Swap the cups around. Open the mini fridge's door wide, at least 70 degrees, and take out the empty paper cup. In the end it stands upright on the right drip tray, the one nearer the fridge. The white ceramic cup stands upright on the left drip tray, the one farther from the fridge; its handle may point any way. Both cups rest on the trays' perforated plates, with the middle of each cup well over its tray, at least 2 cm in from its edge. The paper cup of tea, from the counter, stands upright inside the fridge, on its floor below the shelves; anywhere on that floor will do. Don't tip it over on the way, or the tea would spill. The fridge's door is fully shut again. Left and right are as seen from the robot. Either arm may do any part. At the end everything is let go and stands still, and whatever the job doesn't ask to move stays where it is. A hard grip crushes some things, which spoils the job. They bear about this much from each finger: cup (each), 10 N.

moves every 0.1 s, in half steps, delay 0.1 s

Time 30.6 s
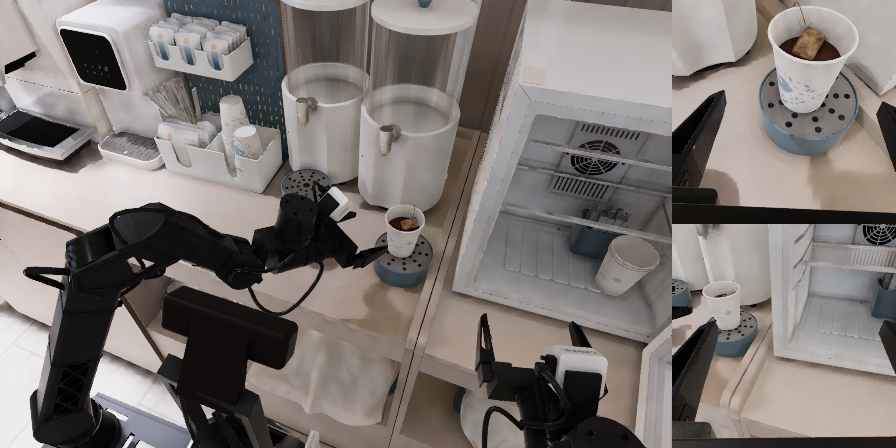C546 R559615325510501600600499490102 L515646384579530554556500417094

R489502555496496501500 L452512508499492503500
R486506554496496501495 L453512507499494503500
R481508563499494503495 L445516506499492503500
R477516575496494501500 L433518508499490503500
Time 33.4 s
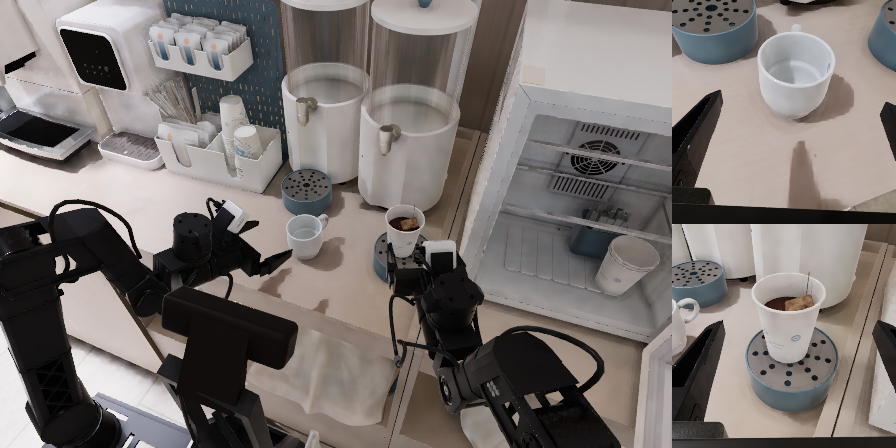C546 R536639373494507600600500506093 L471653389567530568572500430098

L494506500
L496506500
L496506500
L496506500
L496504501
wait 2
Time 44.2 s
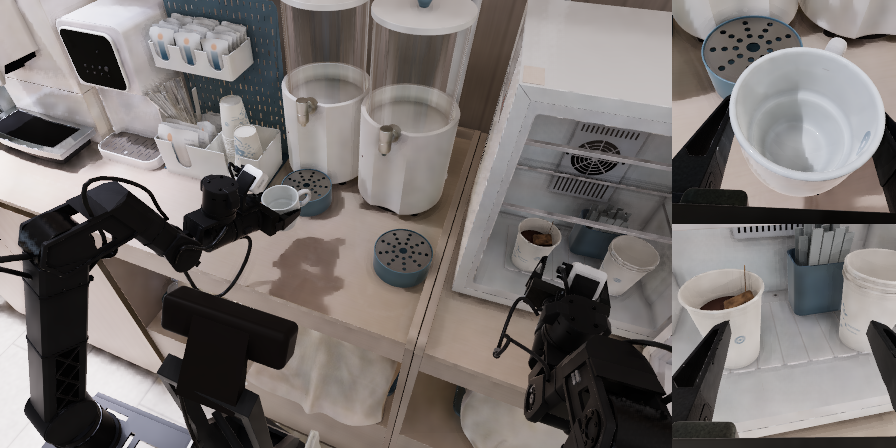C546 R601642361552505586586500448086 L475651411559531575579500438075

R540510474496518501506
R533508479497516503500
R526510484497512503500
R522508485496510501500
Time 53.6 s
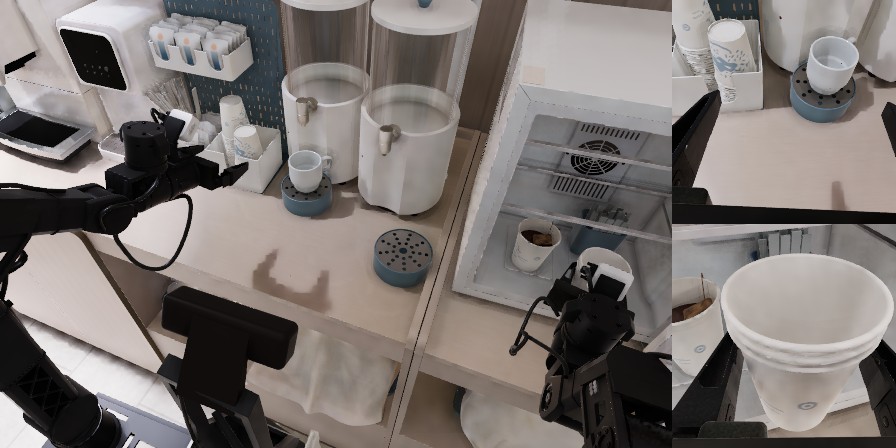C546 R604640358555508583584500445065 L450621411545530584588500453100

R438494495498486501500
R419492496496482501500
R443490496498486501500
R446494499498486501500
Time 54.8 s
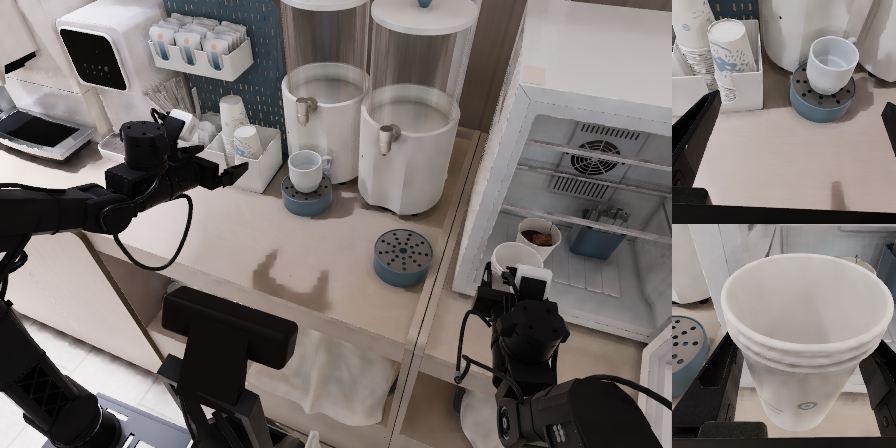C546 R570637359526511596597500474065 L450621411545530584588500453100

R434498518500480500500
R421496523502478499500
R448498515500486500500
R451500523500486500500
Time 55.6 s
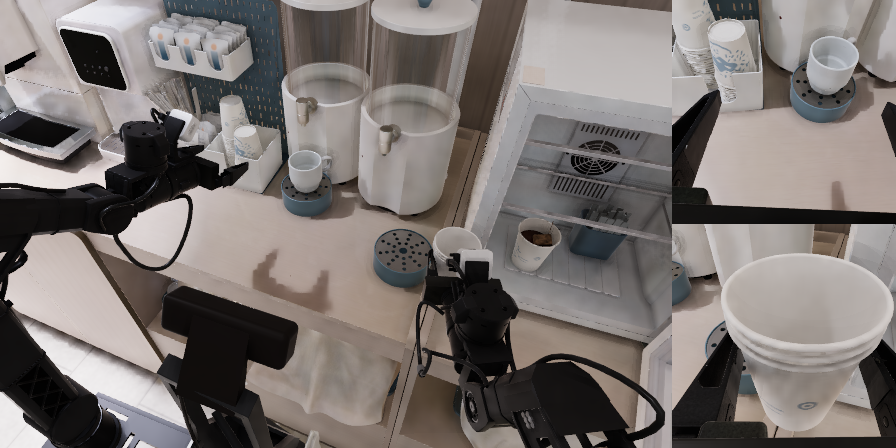C546 R546637367503510599600501497065 L450621411545530584588500453100

R445502540500488500500
R433502549500484500500
R453506535499488498500
R467510542502492499500
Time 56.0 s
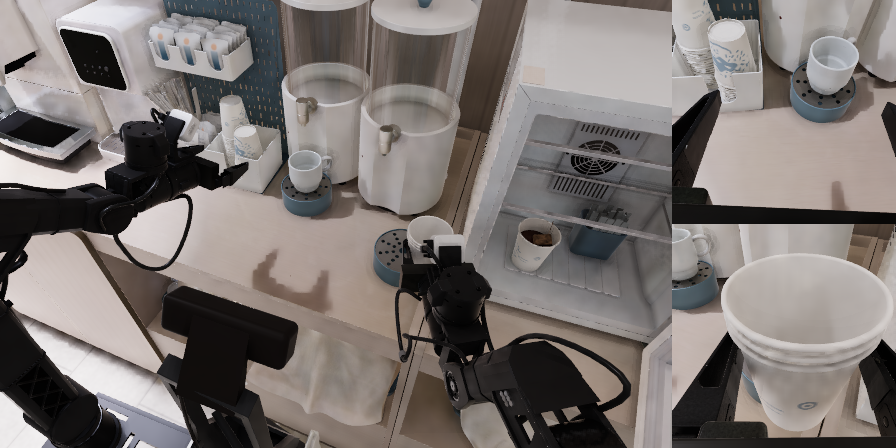C546 R538637373496511599600501504065 L450621411545530584588500453100

R470518556
R469522559500496500500
R487528561502500499500
R503532565502504499500
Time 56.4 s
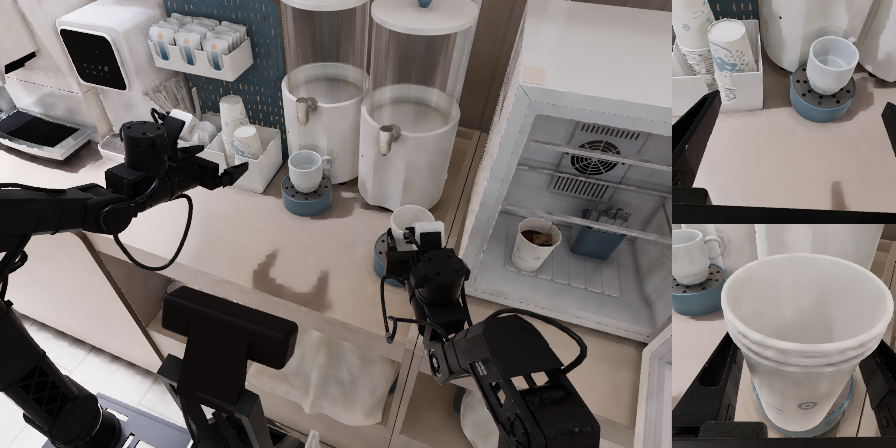C546 R532640384493509599600501507065 L450621411545530584588500453100

R511538564502506499500
R514538555502506499500
R512538544503506501500
R507534529
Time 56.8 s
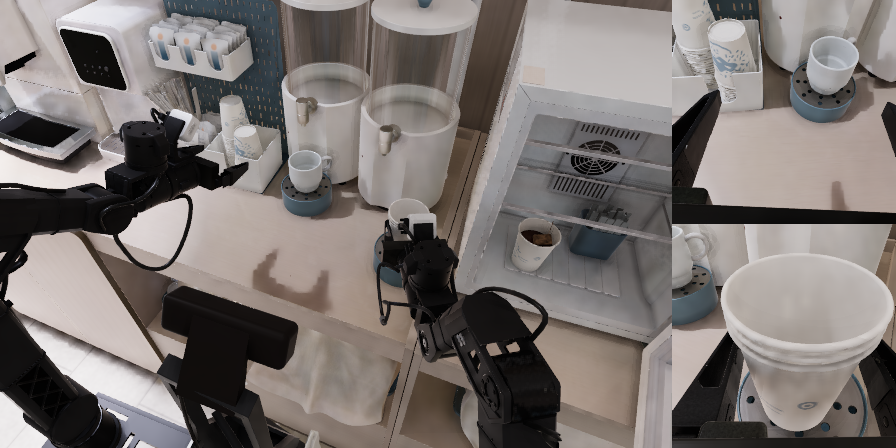C546 R534646393496508600600500504065 L450621411545530584588500453100

R504532516
R503522507
R504514505
R503508503
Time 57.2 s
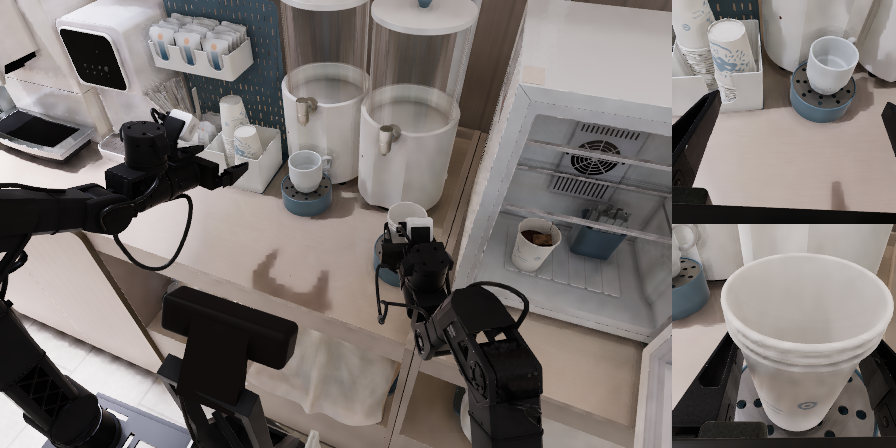C546 R534651396497507600600500503065 L450621411545530584588500453100

R503504501
R502504499499500498531
R501504497499500498531
R501502487500500500521
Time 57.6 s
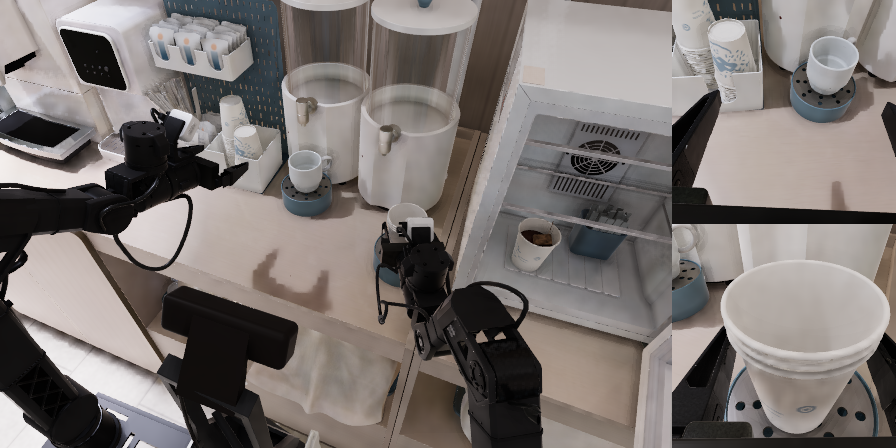C546 R534651396497507600600501503092 L450621411545530584588500453100

R502500476
R501492452
R502480433
R501484451
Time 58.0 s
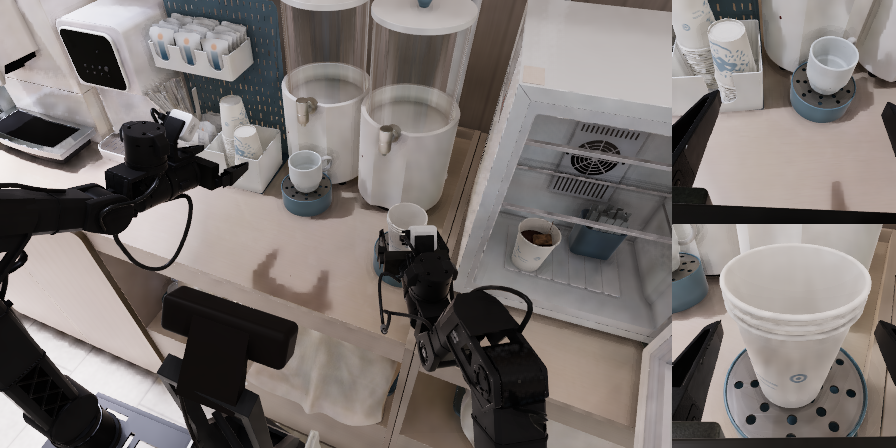C546 R535651390497507600600500502096 L450621411545530584588500453100

R500472442
R504454426
R529434418500506500500
R555426430502512499500
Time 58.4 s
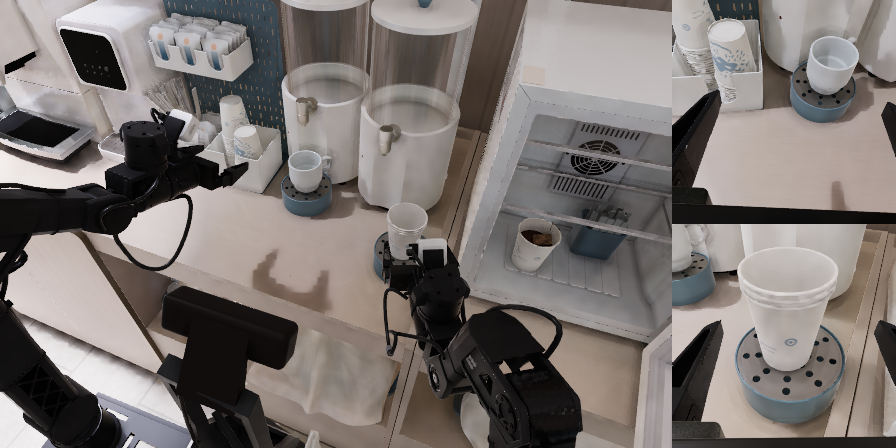C546 R537641376498507600600500502096 L450621411545530584588500453100

R577434437502516499495
R589436441502518499495
R575446444502516499494
R561456447502514499500
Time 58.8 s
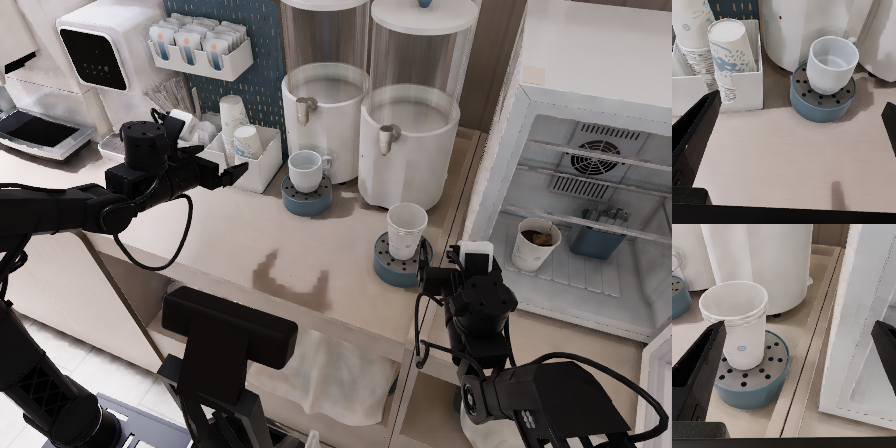C546 R551631366508506599600500492091 L450621411545530584588500453100

R552466451502512499500
R535480468500508500500
R532480465500506500500
R538478454500508500500
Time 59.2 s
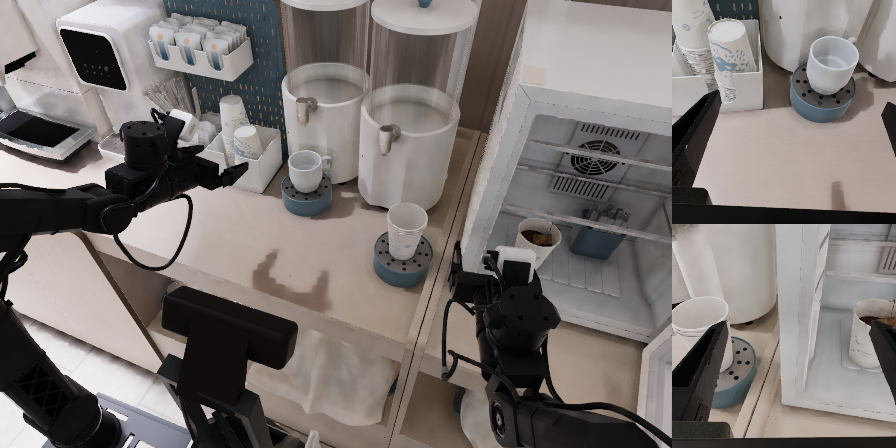C546 R560624358516505599599501484089 L450621411545530584588500453100

R548470441502512499500
R530476461502508499500
R527484458502508499495
R532486448500510500495
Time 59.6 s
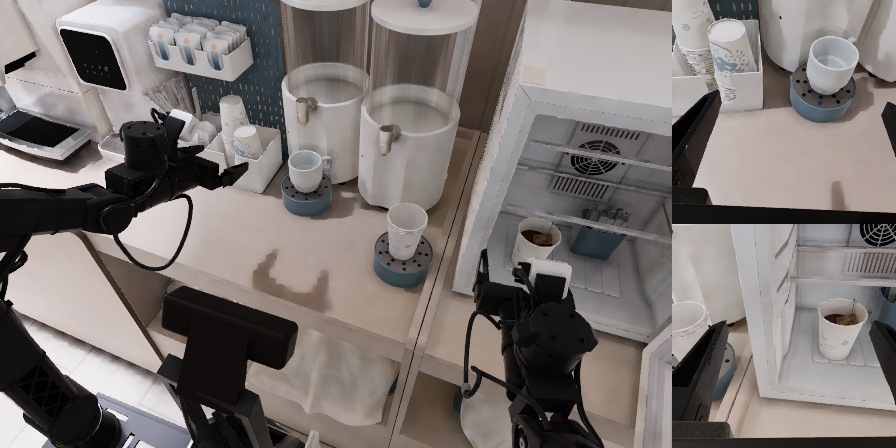C546 R567620349522504598598501478088 L450621411545530584588500453100

R539480434502514499495
R525482454502510499500
R523490453500508500495
R525492441499510498500
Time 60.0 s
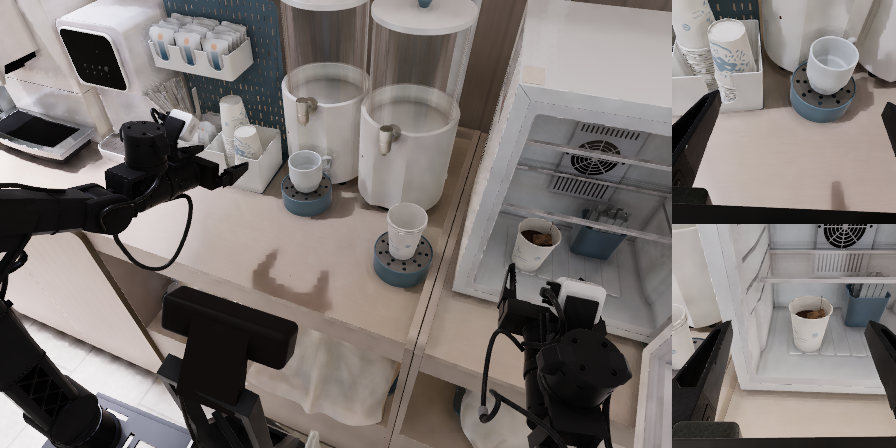C546 R572617340529503596596501471083 L450621411545530584588500453100

R530486427502514499500
R518488451502510499500
R515496449502510499500
R517502438500512500500
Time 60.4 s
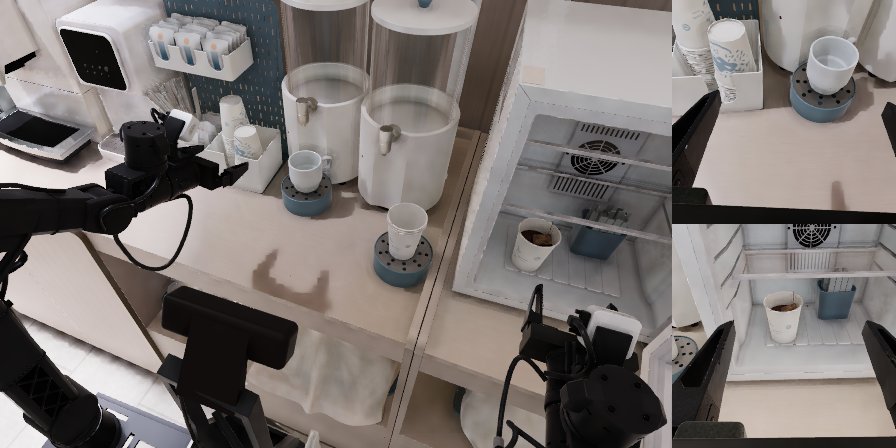C546 R577615329535502593593501465080 L450621411545530584588500453100

R520500422502514499500
R512498446501510497500
R507504450501510497495
R506510448500510500495
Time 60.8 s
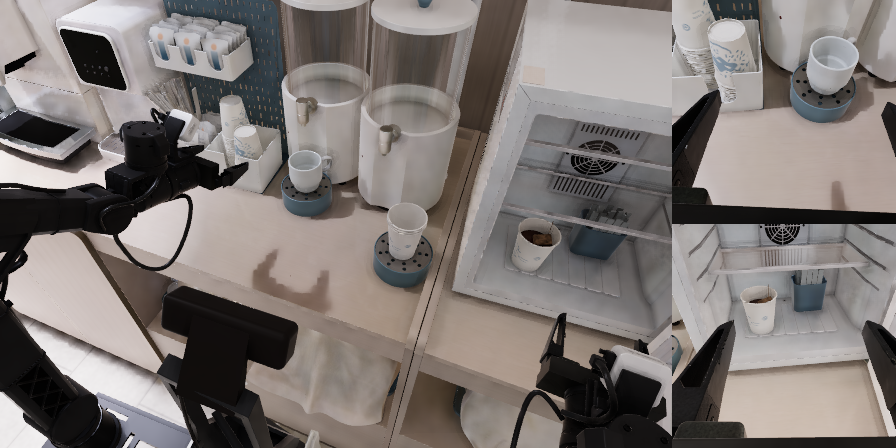C546 R580615317543501590590501457078 L450621411545530584588500453100

R507508444500512500494
R504506454502510499500
R502506465500506500500
R502506478
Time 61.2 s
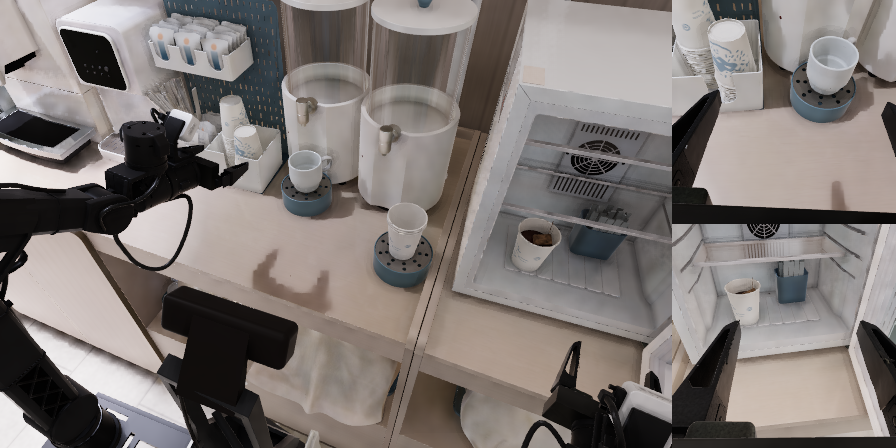C546 R581616308548500588588501452073 L450621411545530584588500453100

R502504482499504498500
R502504482499504498500
R499506481500504500500
R500506483
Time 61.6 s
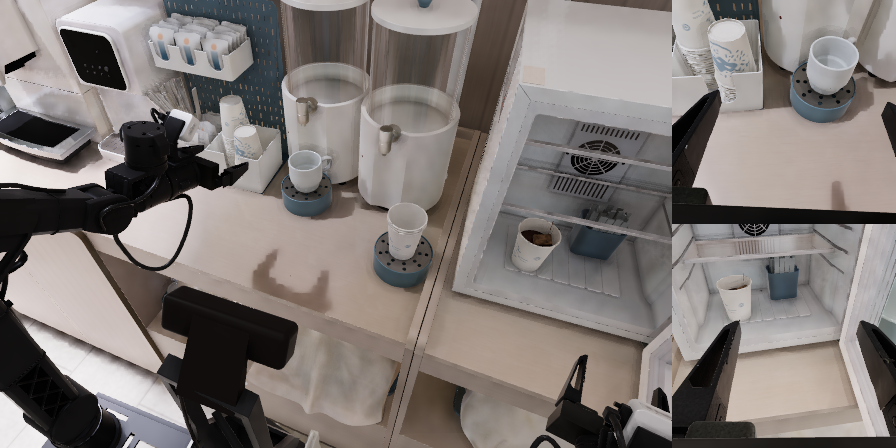C546 R581617305551500586586500449073 L450621411545530584588500453100

R500506483500504500500
R502504482
R500504487
R501504491
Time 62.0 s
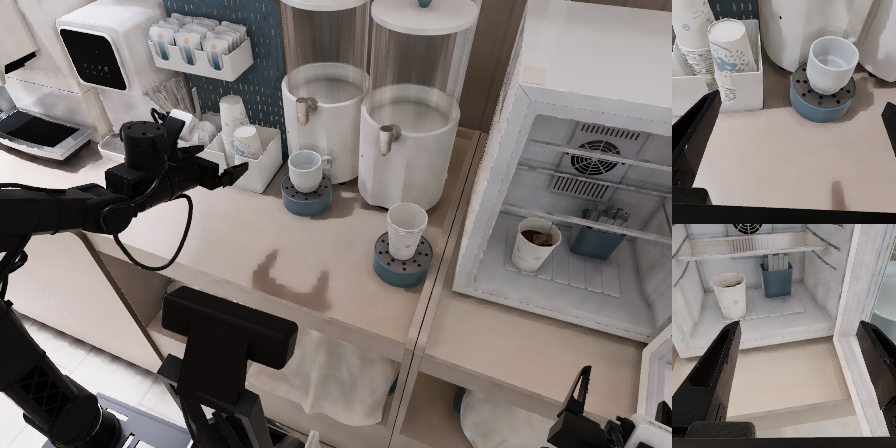C546 R581617302552500585585500448073 L450621411545530584588500453100

hold
hold
hold
hold
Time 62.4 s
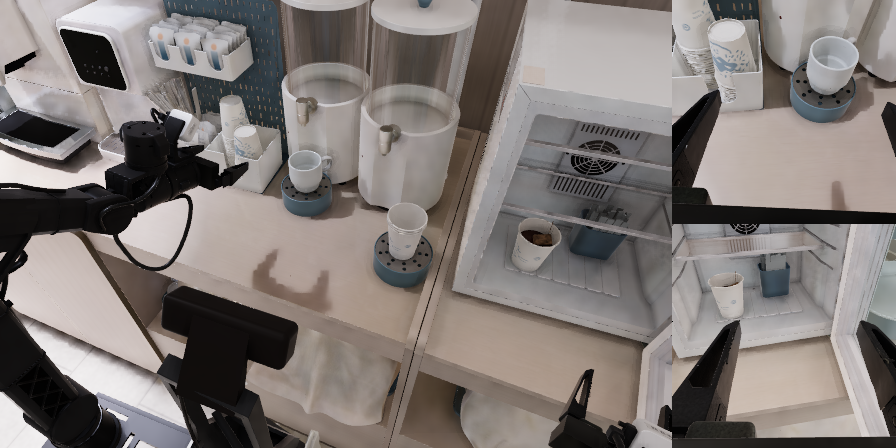C546 R581617301553500585585500447073 L450621411545530584588500453100

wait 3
R494500485500502500460
R489500472500504500460
R481494449502506499460
R475492435504506499466
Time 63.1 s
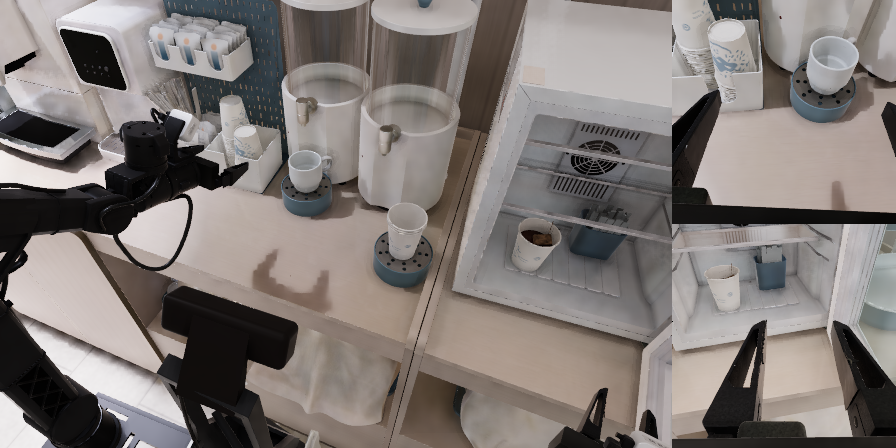C546 R580619297555502584584500445035 L450621411545530584588500453100

R475490428503508497478
R480490429503514497493
R489490425504522499500
R495490448504518499500
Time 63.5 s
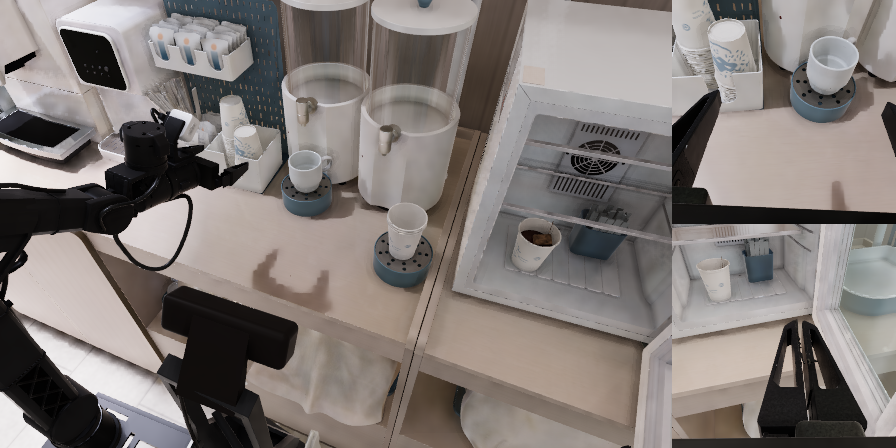C546 R576619282563502578578500437004 L450621411545530584588500453100

R503492463501522497500
R513496461500534500500
R517496455500542500500
R513494456501542497500
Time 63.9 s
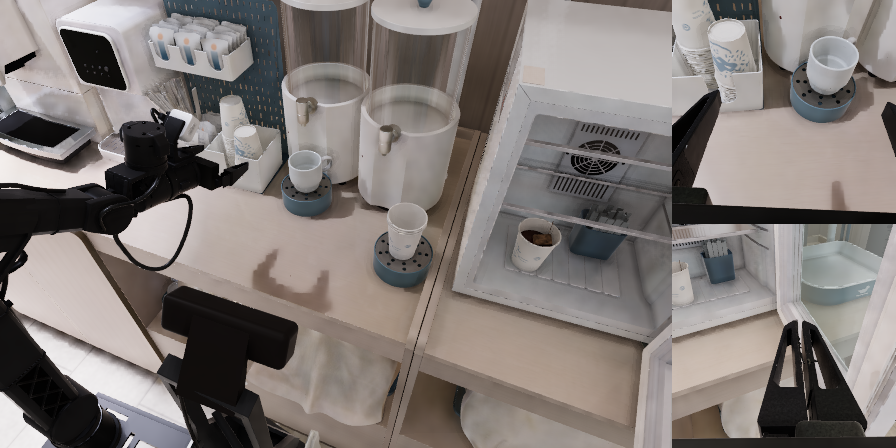C546 R577619275574501567567500426004 L450621411545530584588500453100

R514496458501542497500
R514496458502544499500
R519496461500542500500
R524494461500542500500
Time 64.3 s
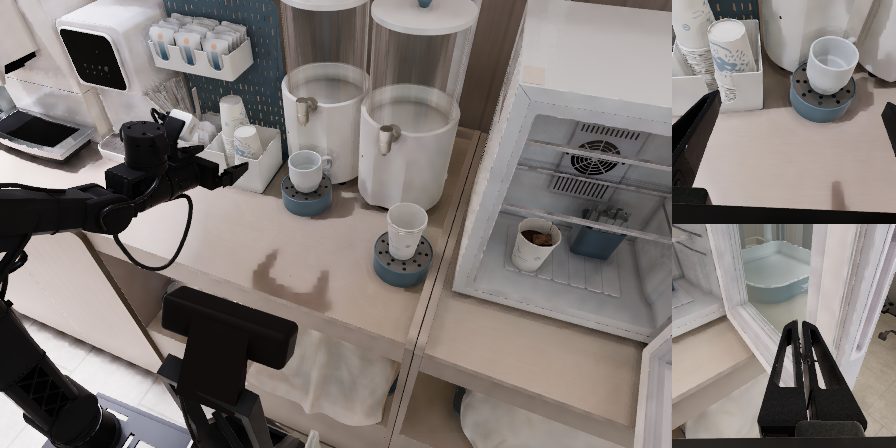C546 R581618266592501540540500408004 L450621411545530584588500453100

R531496463500542500500
R538498460500544500500
R552504457501544502500
R563504457501542502500
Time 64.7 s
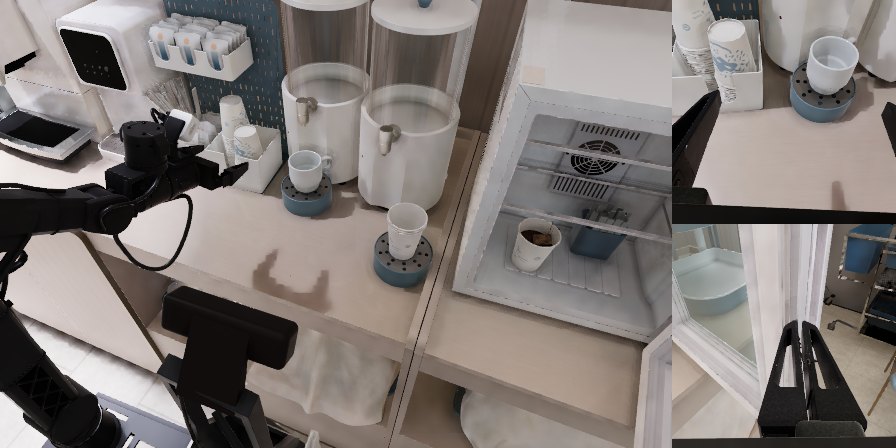C546 R586617260599499516516500401004 L450621411545530584588500453100

R543504473501524502500
R547506476499520503500
R556500483500516500500
R568506487499514503500
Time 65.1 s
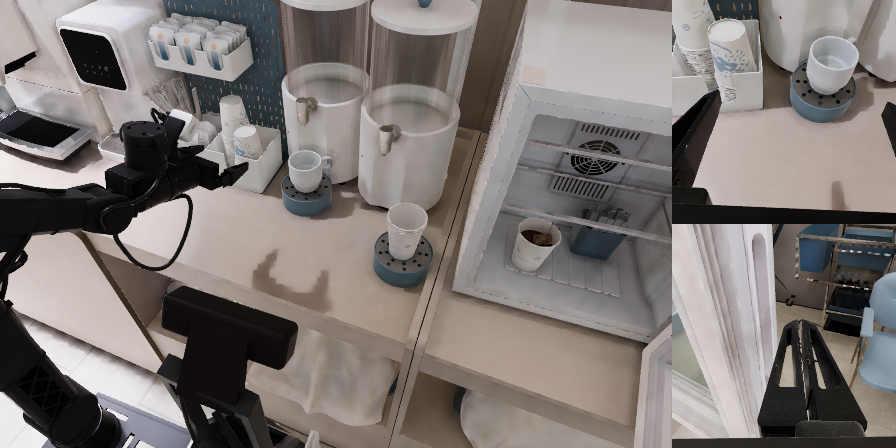C546 R596617254600499497497500400004 L450621411545530584588500453100

R563508491500510504500
R544506503501500502500
R530504527501484502500
R494502534500478500500
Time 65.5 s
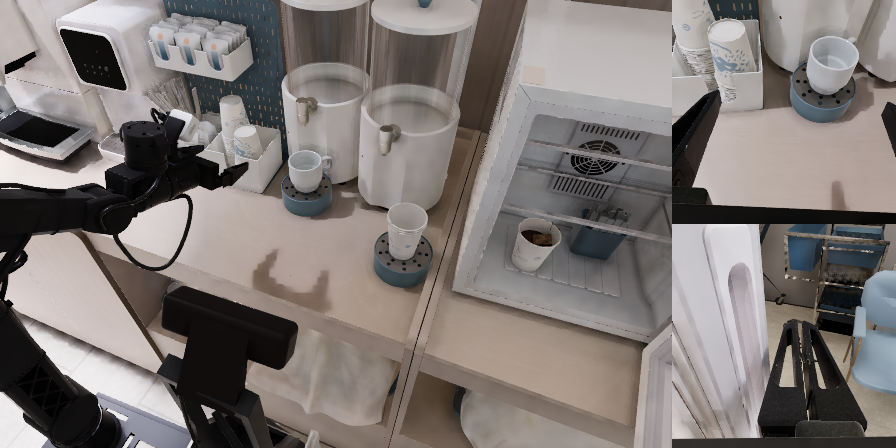C546 R606618254600500495495500400004 L450621411545530584588500453100

R465498539500474500500
R448498556500462500500
R446498565500454500500
R464498546500468500500
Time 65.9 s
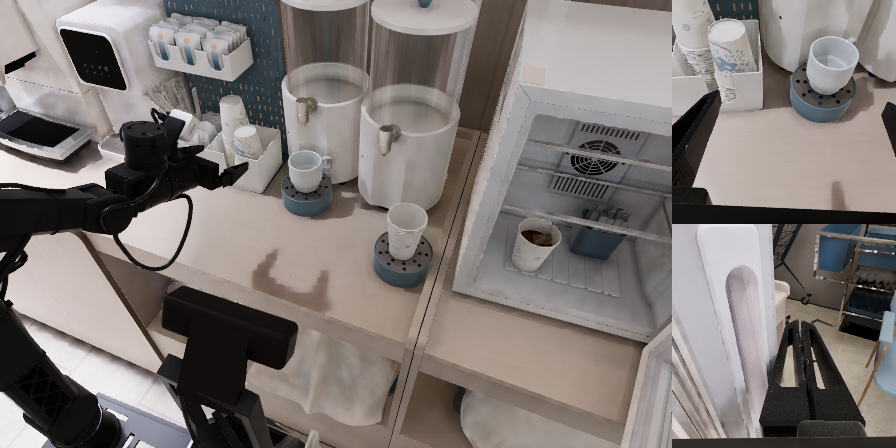C546 R600618261599500512512500401003 L450621411545530584588500453100

R467494536499472498500
R462494546501466497500
R455494557501458497500
R459494550499462498500
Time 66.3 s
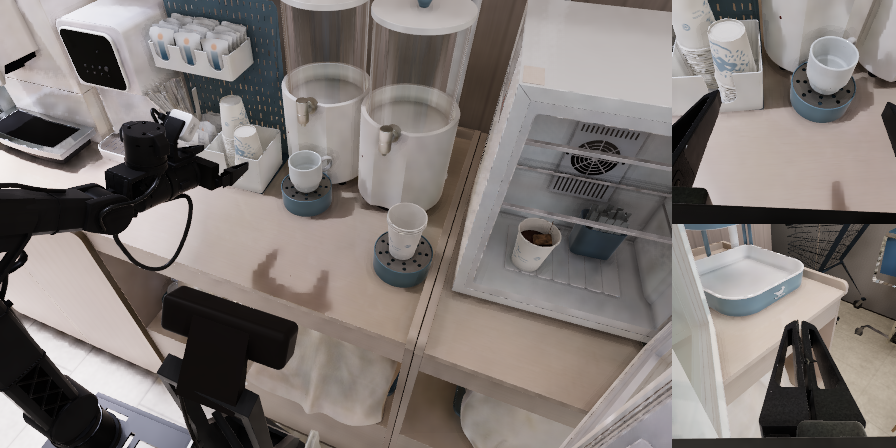C546 R592618271593501537537500407003 L450621411545530584588500453100

R465496548500464500500
R464494552502460499500
R468496544500462500500
R466496545499462498500
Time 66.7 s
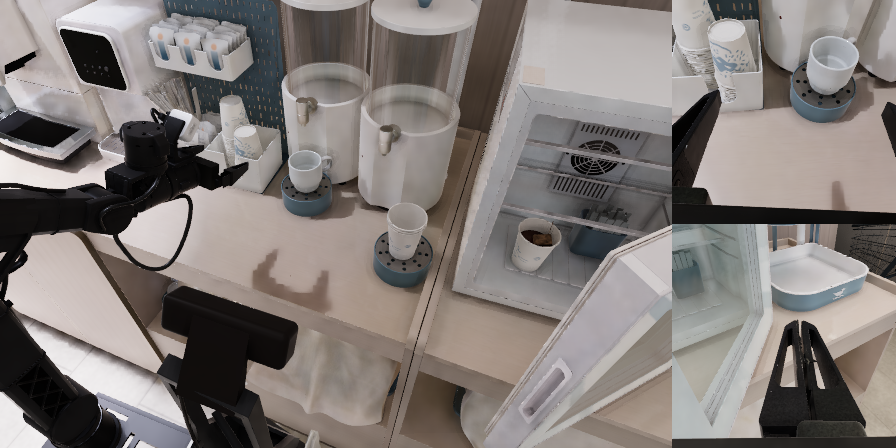C546 R584618282578501562562501422003 L450621411545530584588500453100

R466496551501456497500
R479498542500466500500
R476502545499458503500
R479500542500462500500
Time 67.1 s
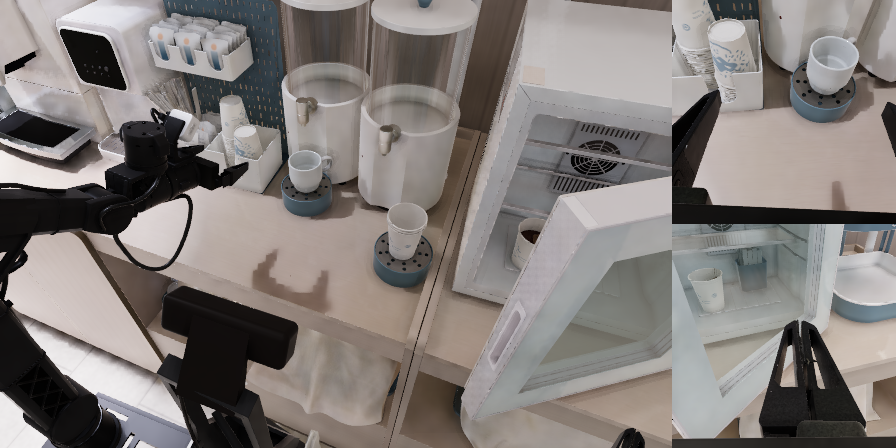C546 R578617291560500580580500440003 L450621411545530584588500453100

R475502541500458500500
R476504539499458503500
R485502534499464503500
R487502535500464500500
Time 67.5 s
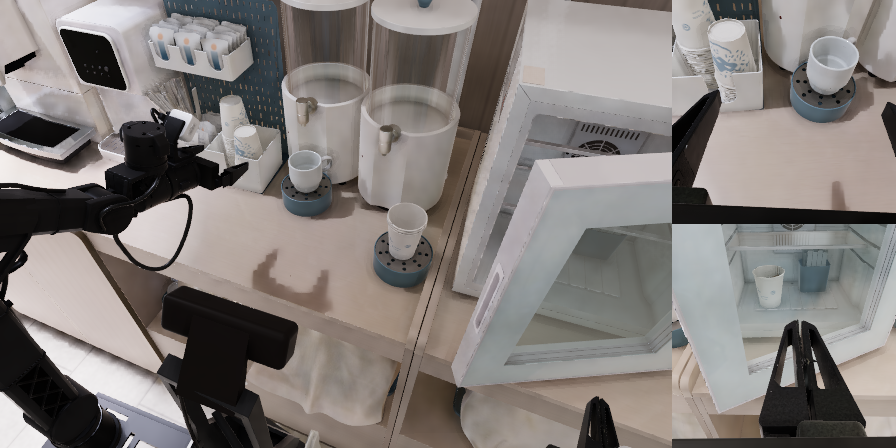C546 R572617299534500594594500466003 L450621411545530584588500453100

R479502542500460500500
R479504546499460503500
R476502554499462503500
R478502560498466501500
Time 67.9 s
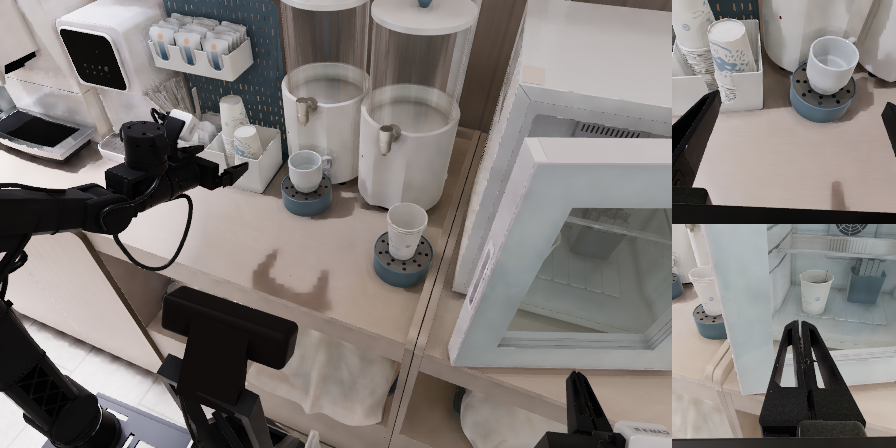C546 R569617307509500600600500491003 L450621411545530584588500453100

R475504565498476501500
R478504566498486501500
R473502566500490500500
R478500566500498500500
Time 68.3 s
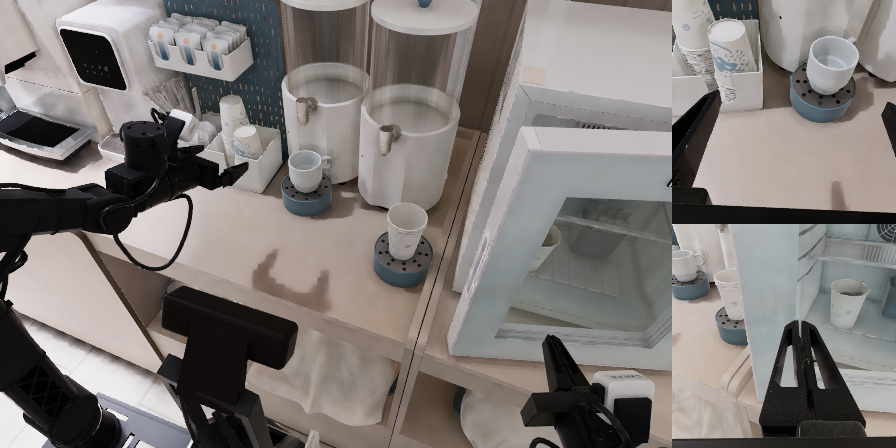C546 R565617318497500600600500503003 L450621411545530584588500453100

R482500565500504500500
R482500565500506500500
R484500566500512500500
R487500569500516500500
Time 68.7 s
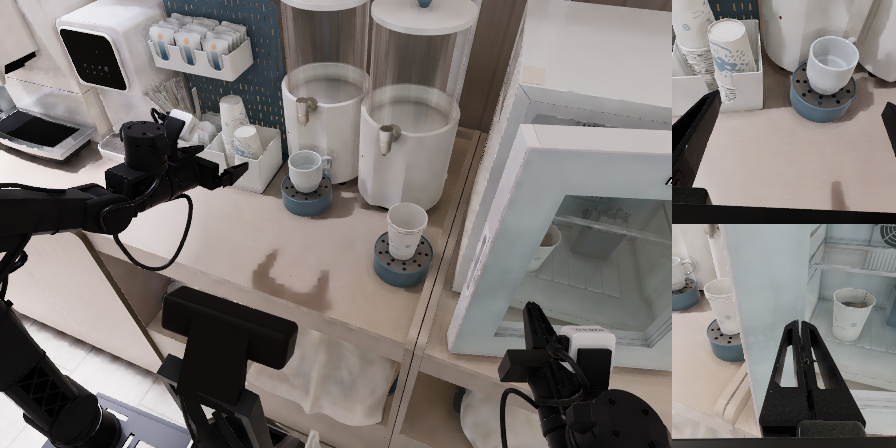C546 R564618330504500600600500496003 L450621411545530584588500453100

R487500573500518500500
R491500578500522500500
R494500581500524500500
R497498582500526500500
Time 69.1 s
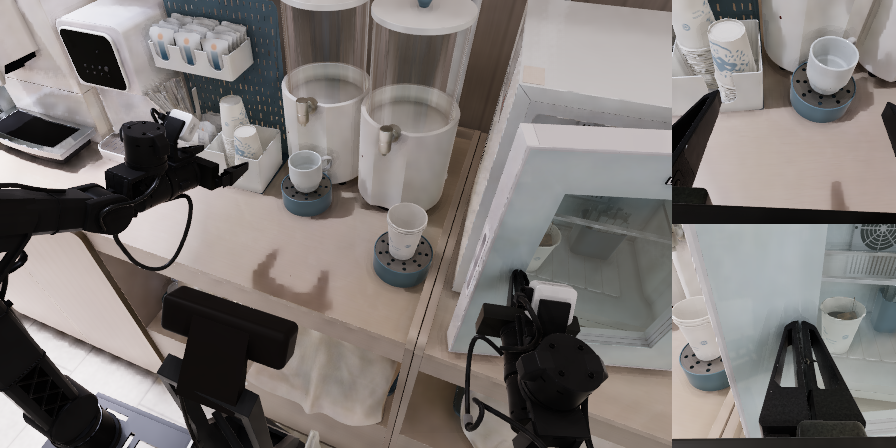C546 R564618346523500597597500477003 L450621411545530584588500453100

R498498567500520500500
R499498560500516500500
R507498557500518500500
R504496545502514499500
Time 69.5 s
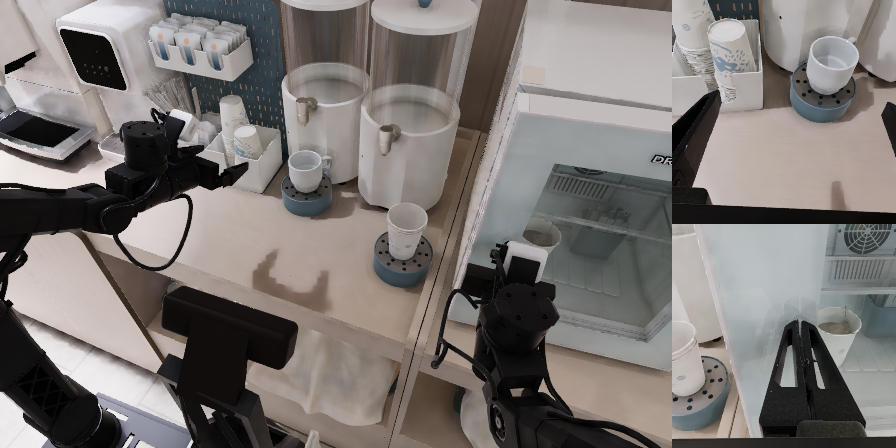C546 R565618357537501593593500463003 L450621411545530584588500453100

R501500532500508500500
R499498515
R498494507
R492490495
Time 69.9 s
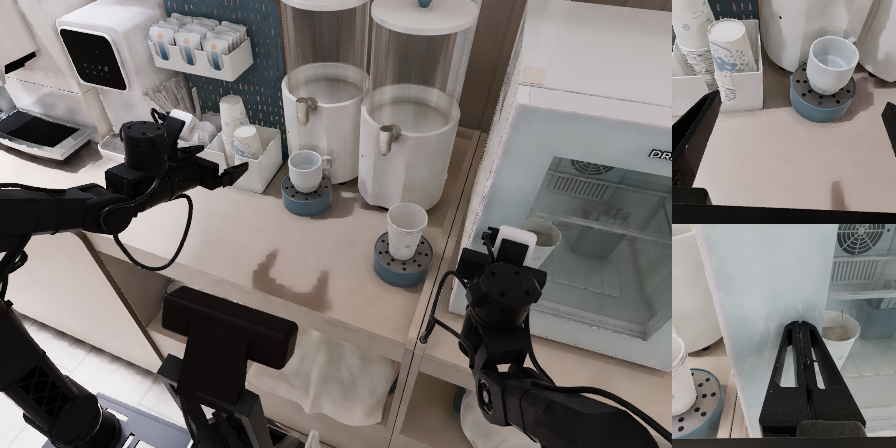C546 R565618360541502591591499459003 L450621411545530584588500453100

R487486482
R480474463502498499525
R475462450502500499525
R473454446502500499540
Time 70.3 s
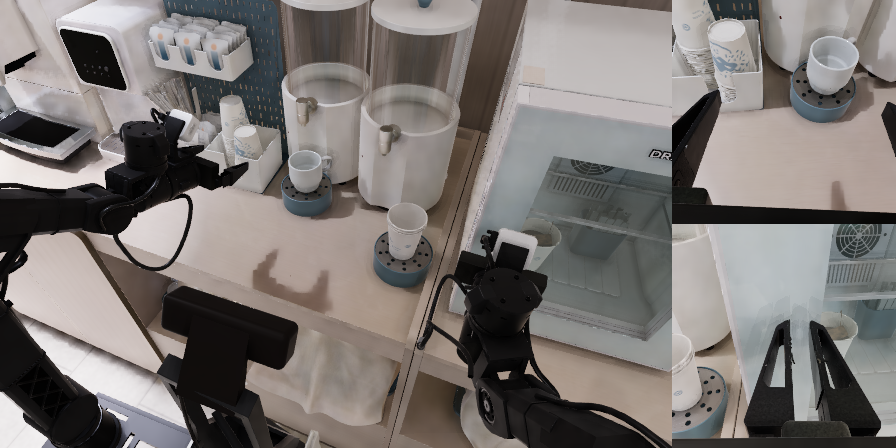C546 R563614355541501591591500459026 L450621411545530584588500453100

R471452447502498499527
R476456453503498501533
R478460459503498501520
R488476479502500499511
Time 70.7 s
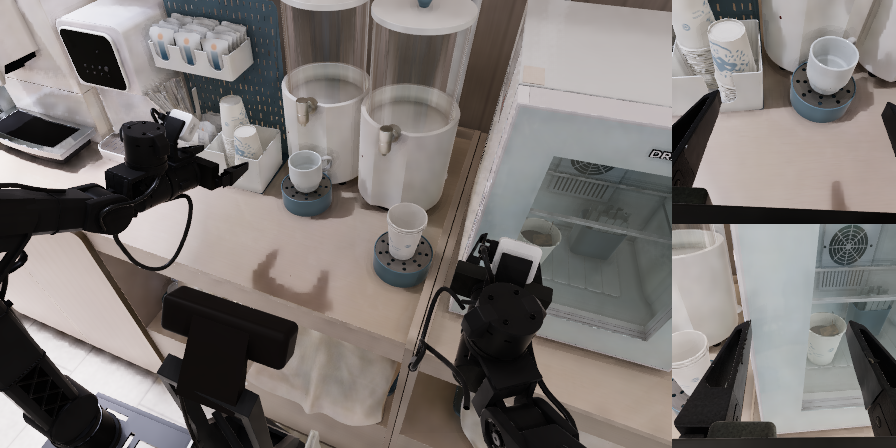C546 R559608346541501591591500459064 L450621411545530584588500453100

R493488492
hold
hold
hold
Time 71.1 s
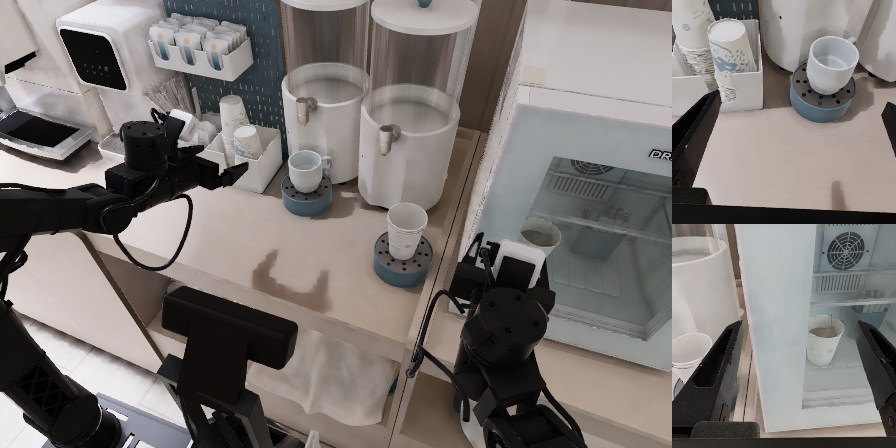C546 R558605344540500591591500460070 L450621411545530584588500453100

hold
hold
hold
hold
hold
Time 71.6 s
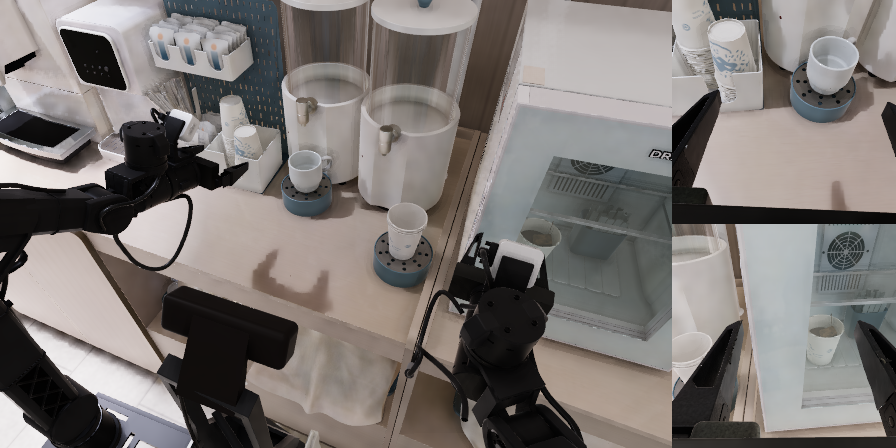C546 R558606344541500591591500459070 L450621411545530584588500453100

hold
hold
hold
hold
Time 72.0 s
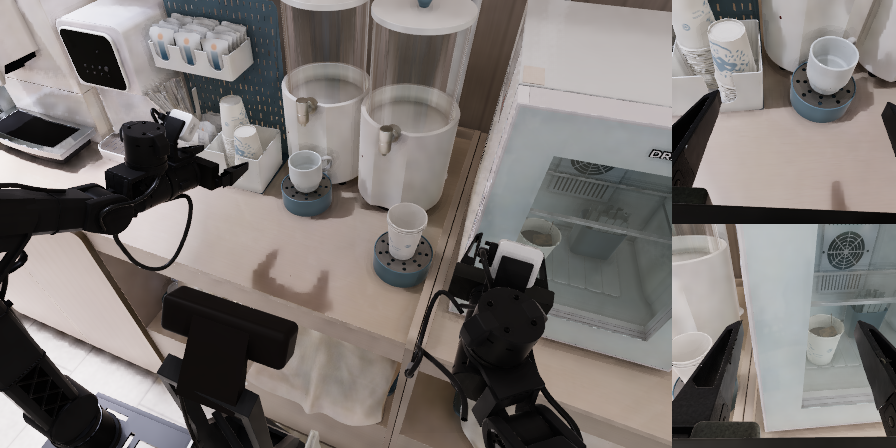C546 R558606344541500591591500459070 L450621411545530584588500453100

hold
hold
hold
hold
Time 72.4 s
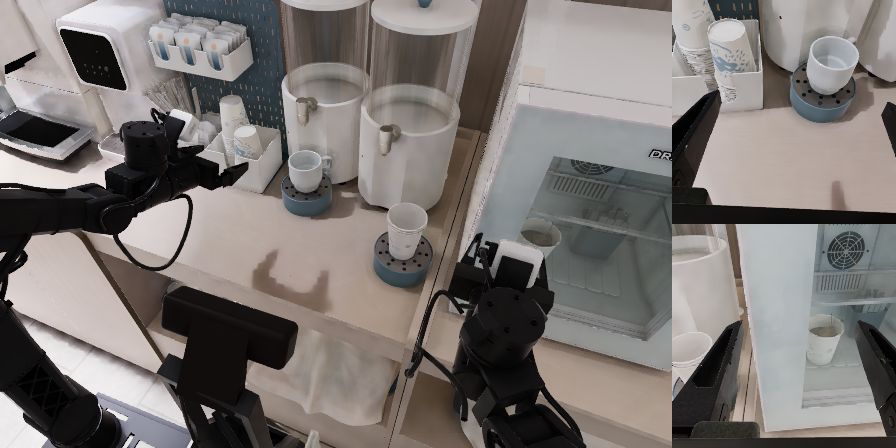C546 R558606344541500591591500459070 L450621411545530584588500453100

done
